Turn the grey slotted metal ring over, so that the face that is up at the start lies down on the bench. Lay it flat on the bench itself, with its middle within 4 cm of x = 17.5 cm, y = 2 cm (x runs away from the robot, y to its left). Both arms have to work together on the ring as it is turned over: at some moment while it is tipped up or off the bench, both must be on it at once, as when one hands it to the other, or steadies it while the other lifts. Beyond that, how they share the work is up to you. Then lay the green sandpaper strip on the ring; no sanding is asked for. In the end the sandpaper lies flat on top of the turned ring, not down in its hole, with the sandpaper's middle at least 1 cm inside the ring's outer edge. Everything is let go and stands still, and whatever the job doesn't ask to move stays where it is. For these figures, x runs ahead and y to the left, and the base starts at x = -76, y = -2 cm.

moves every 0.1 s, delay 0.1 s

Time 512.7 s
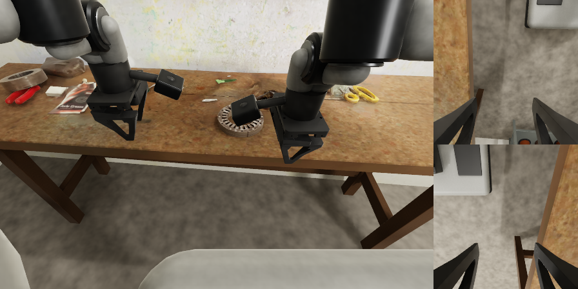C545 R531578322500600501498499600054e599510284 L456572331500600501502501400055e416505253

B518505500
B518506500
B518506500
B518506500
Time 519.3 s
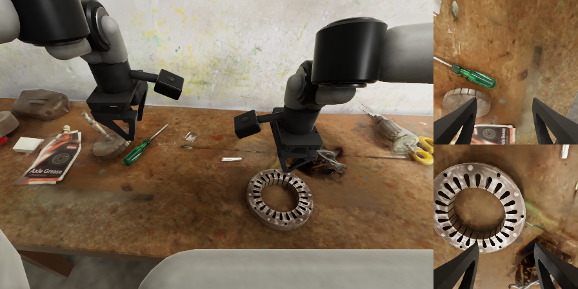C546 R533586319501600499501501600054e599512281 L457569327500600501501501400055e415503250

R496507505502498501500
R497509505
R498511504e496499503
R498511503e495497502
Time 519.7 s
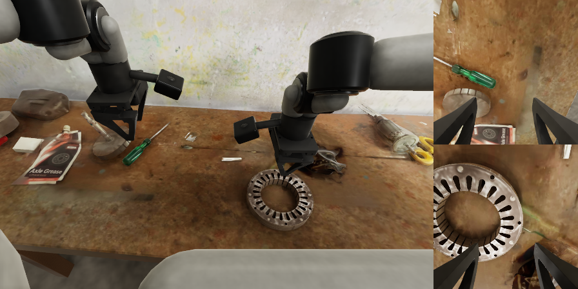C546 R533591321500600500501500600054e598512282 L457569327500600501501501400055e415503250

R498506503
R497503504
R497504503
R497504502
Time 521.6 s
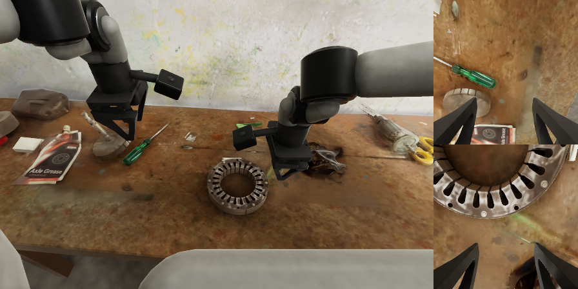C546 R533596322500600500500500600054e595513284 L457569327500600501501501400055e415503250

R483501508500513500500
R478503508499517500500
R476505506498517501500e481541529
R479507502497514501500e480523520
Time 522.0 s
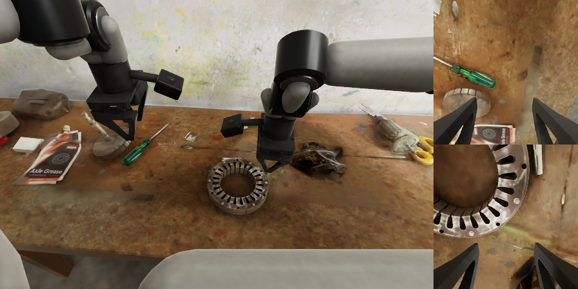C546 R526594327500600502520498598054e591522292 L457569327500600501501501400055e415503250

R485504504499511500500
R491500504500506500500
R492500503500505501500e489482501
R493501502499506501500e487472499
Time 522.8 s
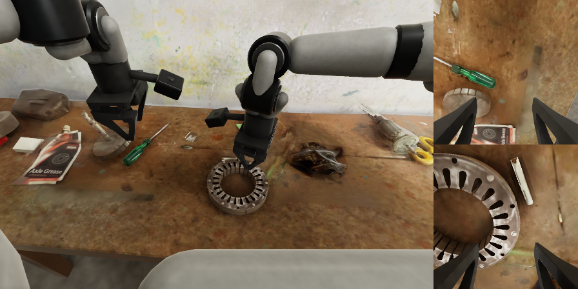C546 R518596329500600500540500592054e580518297 L457569327500600501501501400055e415503250

R495500503500504500500e484474496
R494496504501503500500
R496497503
hold
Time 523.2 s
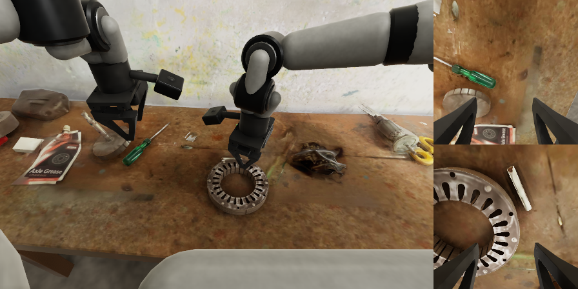C546 R516595330500600501545499589054e575512297 L457569327500600501501501400055e415503250

R502501500
R502501500
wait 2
R501506500
R501512500
R500517500
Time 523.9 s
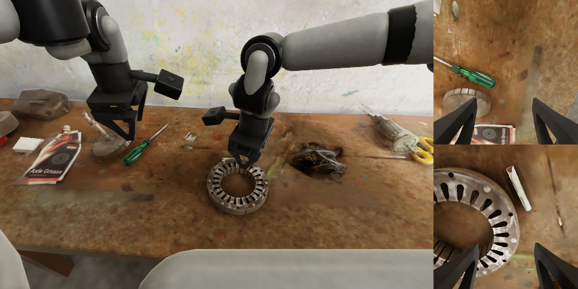C546 R516596330500600501545499589054e575512297 L457569327500600501501501400055e415503250

R499520499e489494500
R499519499e486490499
R498513501
R494506504 Le505494499
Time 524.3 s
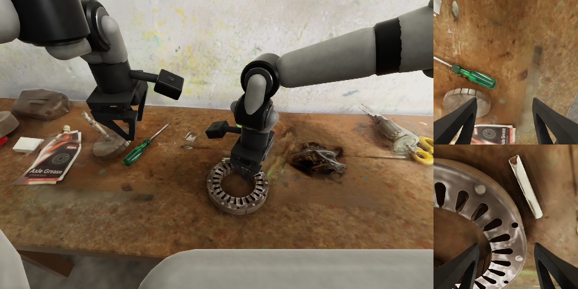C546 R517605329501600500545500589054e572511297 L457569327500600501501501400055e415502250

R497507500 Le506493499
R499506499500500500460e493494499 L502497504
R500504500500500500460e493493498 L502497504
R500500500 L500500500 B500500500
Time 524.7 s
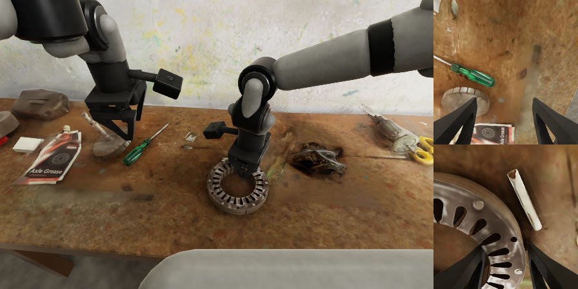C546 R516606330500600501545499589037e570511297 L456569327500600501501501400055e416501249

R500500500500500500512
R501500500500500500511
R501500500500500500510 L500502499
L500502499
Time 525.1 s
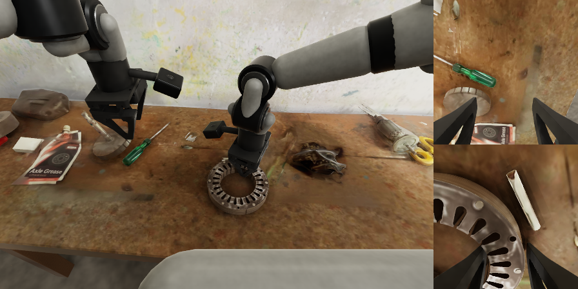C546 R516606330500600501545499589040e570510297 L456569327500600501501501400055e416501249

hold
hold
hold
hold
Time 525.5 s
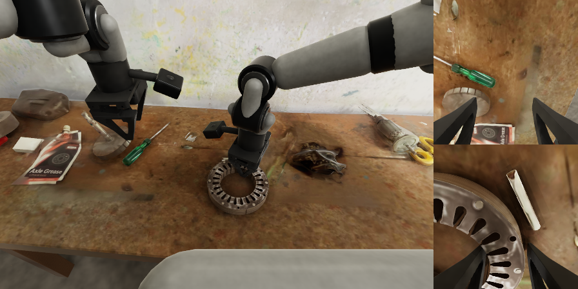C546 R516606330500600501545499589041e570510297 L456569327500600501501501400055e417501249

hold
hold
R499500500500500500460
R499500500500500500460
R500500500500500500469
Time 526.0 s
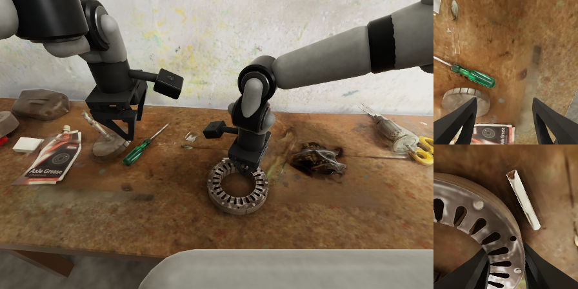C546 R516606330500600501545499589031e570509297 L456569327500600501501501400055e417501249

R500500500500500500469
R500500500500500500469
R500494499
R500487498
R499474498
R498461500e497469484
R495464504502500503490e496470484
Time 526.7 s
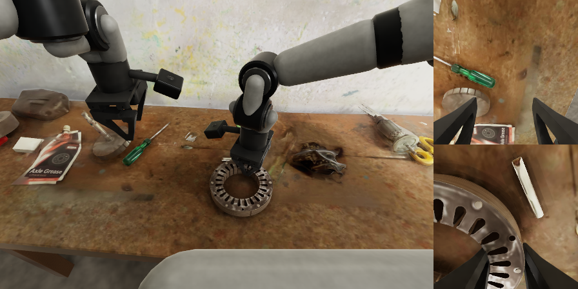C546 R518602328502600499545500589031e570506295 L456569327500600501501501400055e417501249

R494465507505497504490
R497467504505496505490
R498467505508494508490 L504500500502502497500
R496469510511492511490 L508500501504504494500e502496491
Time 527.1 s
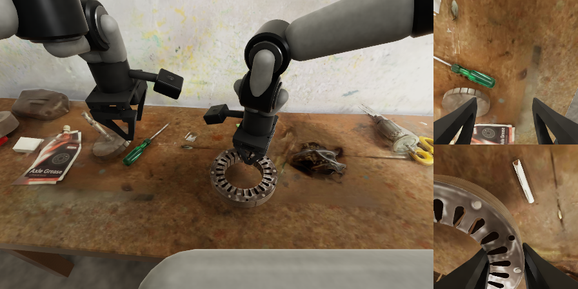C546 R517591328497600504540498592031e572498289 L457569327501600501500501400055e417501249

R498475511512490512490 L512501501506506490500e501496485
R499476510512490512490 L514498502509507488500
R497475510513490513490 L515497503510508486500
R498475510513490513490 L516500500509508486500
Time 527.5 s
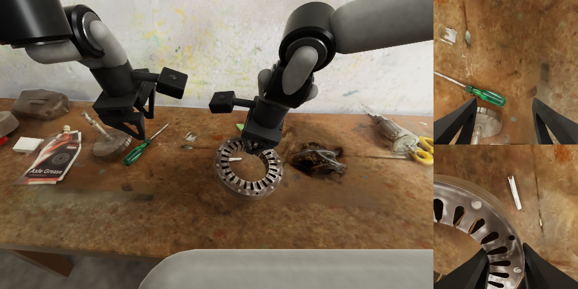C546 R517585330481597516527489596031e583495281 L463569328516598511491512401055e417500244

R499477510513490512490 L517503499508508486500
R500477510513490512490 L518503498507508486500
R499475510513489513490 L517504498507508486500
R499474510513489513490 L517503499508509486500
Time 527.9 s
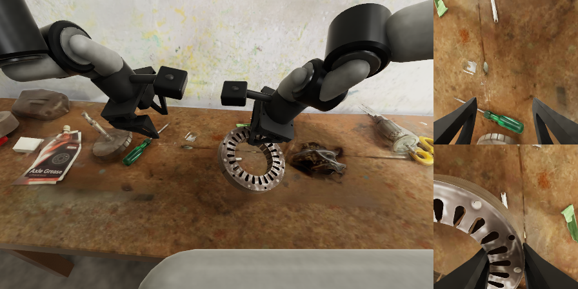C546 R517579332463589526515479597031e592495271 L471568329537591520482528406055e416501240

R500475510514490512490 L516503500508508486500
R499477509514490512490 L514504501507507486500
R498477508513489513490 L514504501507508486500
R498477508512489513490 L515505500508508487500
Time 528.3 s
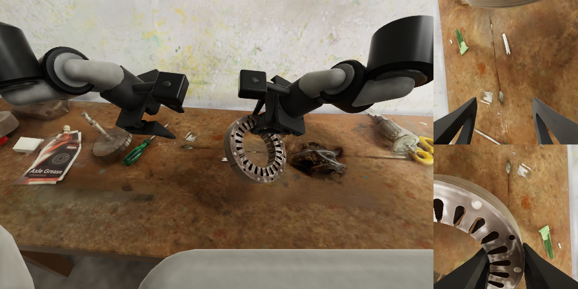C546 R517573334445577532504464593031e599496263 L479568329558578524477544413055e415503240

R499476508513489513490 L515505500508508487500
R501476509513489512490 L518505499508509487500
R502476510513490512490 L518505500508510487500
R501476510513490513490 L518505500508510487500
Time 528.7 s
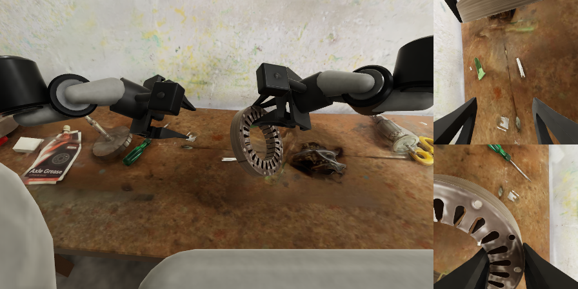C546 R516567335429563531495451587031e603499259 L486568330575561525478559422055e414506245

R498473509514490514490 L518505501508509487500
R497470510515490514490 L518503501509509486500
R498470511515490514490 L519502501509510486500
R498470510514489514490 L519504501508510487500
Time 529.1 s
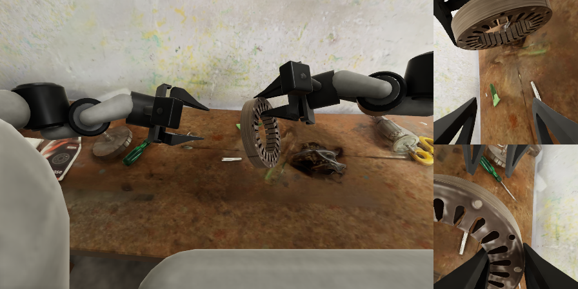C546 R517562337416547527491438578031e605503261 L493568330589541521482572434055e413512254

R497471509513489514490 L520503501509510487500
R496470508513489515490 L520503500509510486500
R495469507514489516490 L520503499508510486500
R495469506513489515490 L519503499508509487500
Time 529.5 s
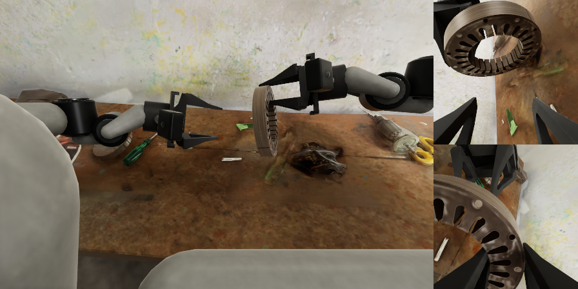C546 R519556340407530519489425565031e606508266 L500568331597521512489583446055e413522264

R496474506508494511490 L513503500505506492500
R496475505508495511490e501512510 L510503500504505493500
R496473504509494512490e501513511 L510502500506505493500
R497472507508495512490 L511502500506505492500
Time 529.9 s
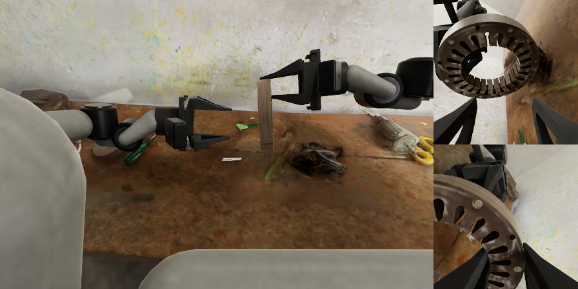C546 R519553340403519511490418556031e606513271 L505568331600507505496588453055e414531271

R497476505506496510490 L509503499503505494500
R496476504506496510490 L504503500501502498500
R496474504506496510490 L501502500
R497474505506496510490 Le496509496
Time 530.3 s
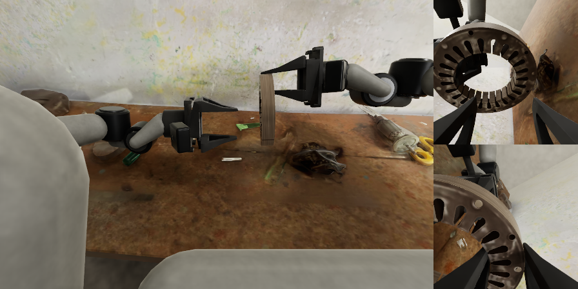C546 R519551341401513506492414551031e605517275 L508568331600500500500590456055e416537274

R498473505507496510490 Le496511496
R498473505506496510490 L499505499
R497475504505497510490 L499504499
R497477503504499508490
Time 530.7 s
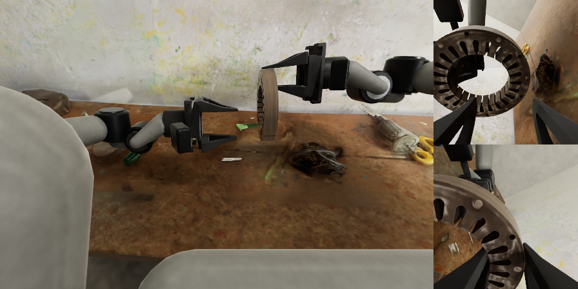C546 R519549342400507500494411545031e605520278 L508568331600500500500590457055e415539274

R497479503502500507490
R498478503502500506490
R498478503502500507490
R498478502502500506490
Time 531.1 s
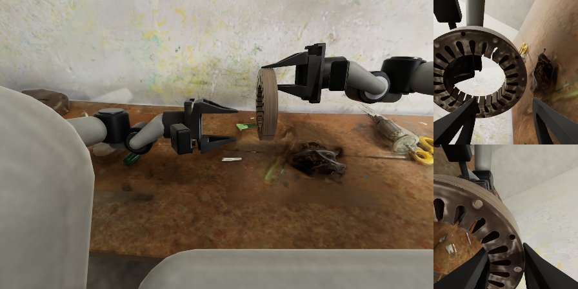C546 R519548342400506500494410544031e604520278 L508569331600501500499590457055e415539273

R498482503501501505490
R498490501
R499494500
R500495501
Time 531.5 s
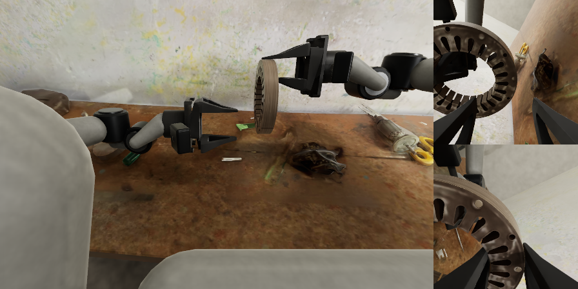C546 R518545342400502500498410544031e604520279 L508569331600501500499590457055e415539273

R500496501
R500497500
hold
hold
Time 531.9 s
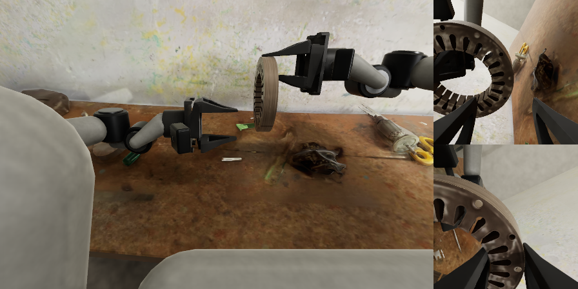C546 R518543342400501500499410543031e604520278 L508569331600501500499590457055e415539273

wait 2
L509500500
L518500500
L523500498
L523499497
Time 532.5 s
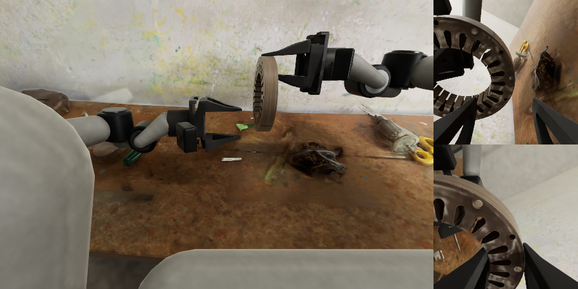C546 R518543342400501500499410543031e604520278 L512569332600501502500591458055e416540274

L519500497
L515500498
L513500497e502510503
L511500497e502509502
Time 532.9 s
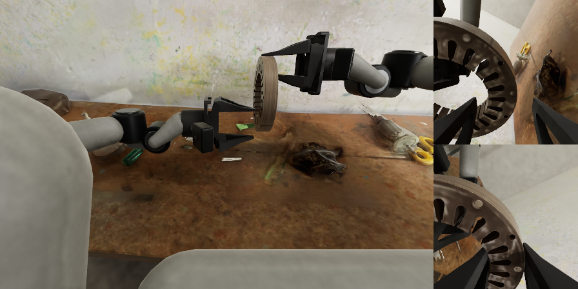C546 R518543342400501500499410543031e604520278 L518569331600501501499590457055e417542276

L509500498
L507501499
L506500498
L506500498
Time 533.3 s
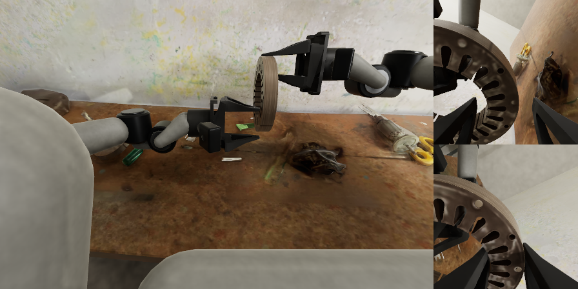C546 R518543342400501500499410543031e604520278 L520569331600501501499590457055e417544277

L507500498
L508500498
L506500497500501499494
L504501497500501499494
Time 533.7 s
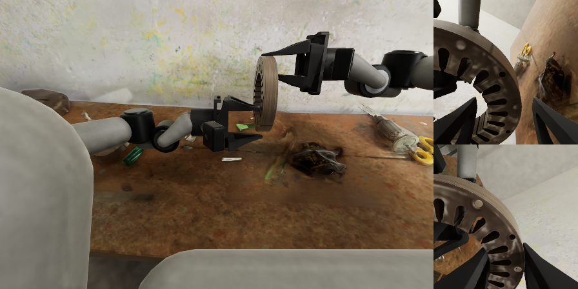C546 R518543342400501500499410543031e604520278 L522568332600501501500591458054e418544277

L502501498
L502501498
L502501498
L502501498
L501501498500501500460
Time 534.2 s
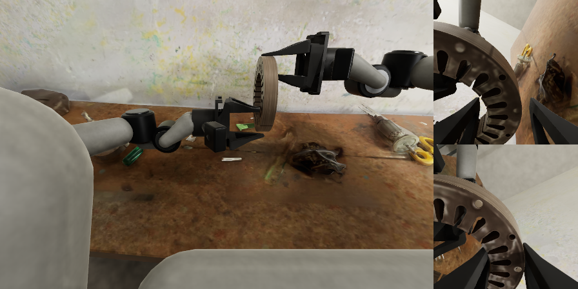C546 R518543342400501500499410543031e604520278 L522568331600500501500591457049e418545277

L500502499500500500460
L500501499500500500465
L500501500500500501470
L500501500500500500470
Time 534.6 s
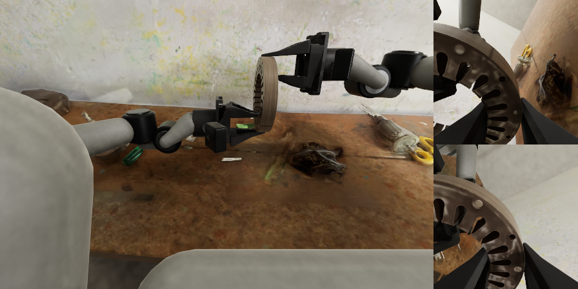C546 R518543342400501500499410543031e604520278 L523568331600500501500591457031e418545277

L500501499500500500470
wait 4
L500495500
L500490500
L501486499
L501484500
R500503501 L501485500
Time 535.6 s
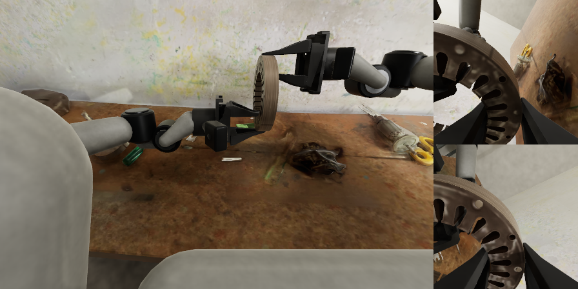C546 R518542342400500500500410543031e604520278 L522567331600501501499590457031e418544277

R500505500 L501486500
R501506500500500498535 L502487499
R501506500500500498535 L502488499
R500507499500499498531 L502488499
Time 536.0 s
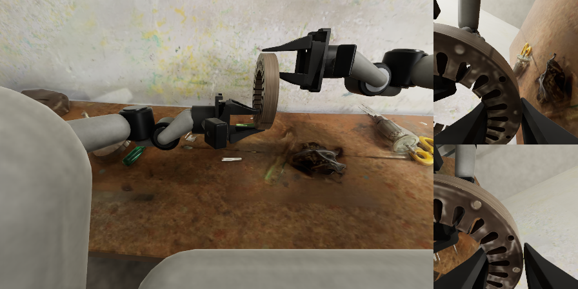C546 R518541343400499500501410543044e604520278 L522568331600503501498590456031e417542277

R500508499499499499511 L502483502502501496490
R500510498 L502480503502501496490
R500509498 L502481503502500496490
R500508498 L503486501502500497490
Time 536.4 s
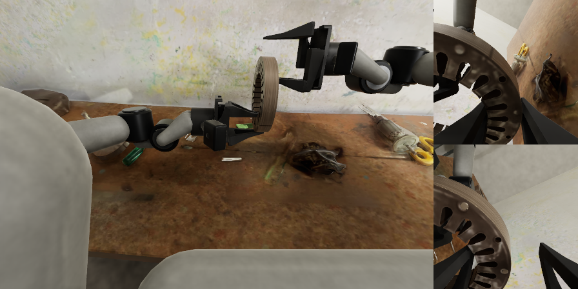C546 R518540343400499500501409542064e604519278 L522567331600504501497590456031e417542277

R509504499 L500491499
R518502499 L496495501
R527503502499502497500 L489498502500499501490
R532504504498503495500 L483500503499498504490
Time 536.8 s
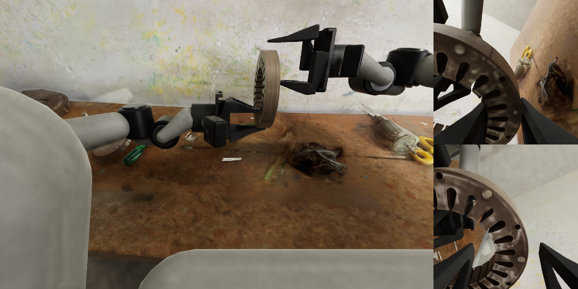C546 R521541342400500498500409542064e604519278 L522565330600502500498590457031e417541276

R524509507495505491481 L479502504497497509490
R514510509494506488481 L478505501496497513490
R503511510494507485489 L477508500495495516490
R499512512494508484500 L475508503494494517490
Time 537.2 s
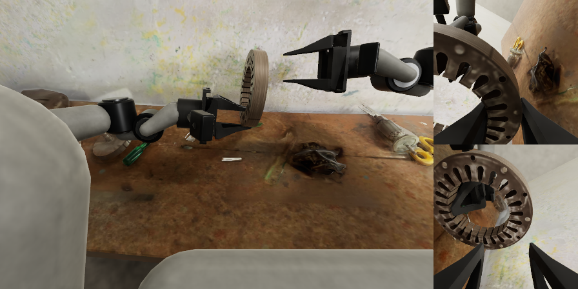C546 R529546345401513505491414549044e605515274 L514566331599514504489588453031e414533272

R497513511493509484500 L473508504494493519490
R497514510493508484500 L473507504495493519490
R497514510492508484500 L473507502495494518490
R497514511492508484500 L472507503495494518490
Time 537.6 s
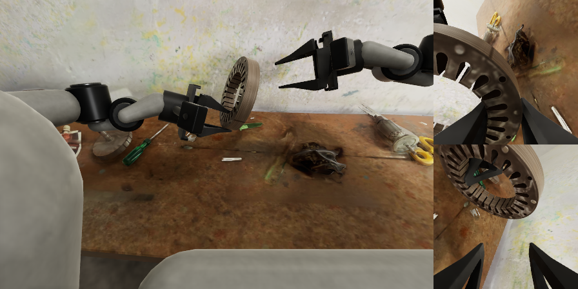C546 R529553350408537514478423560044e604510272 L505569332592539509472579445031e413522265

R495514509493507484500 L472508503494493519490
R494514509493507484500 L472507503494493519490
R493514509492507484500 L472506503495494518490
R494515509492507483500e492494506 L471506504495494518490
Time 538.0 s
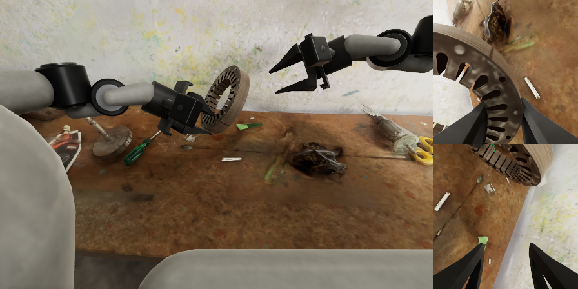C546 R528560355422559520470436571044e601505271 L496572333578561511458565437031e413514259

R493517508492507483500e491495509 L470507503494493518490
R493517509492507484500 L469507504494492519490
R494518509492507484500 L470507504495492519490
R494520509492507484500 L470506503495493518490
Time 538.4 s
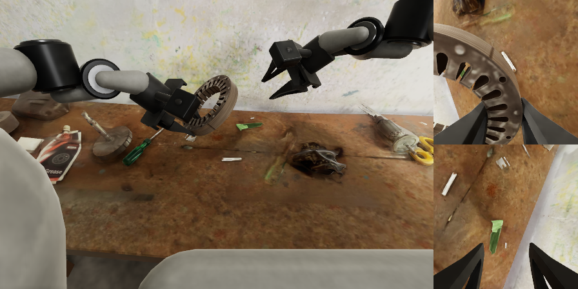C546 R527567359440578519465453581044e597503275 L486574334560579511449548428031e413510255

R496521510492507484500 L469506503494493519490
R495521509492507484500 L467507504495493520490
R494520509492507483500 L466508505495493520490
R494521509492507483500 L469507504495494520490
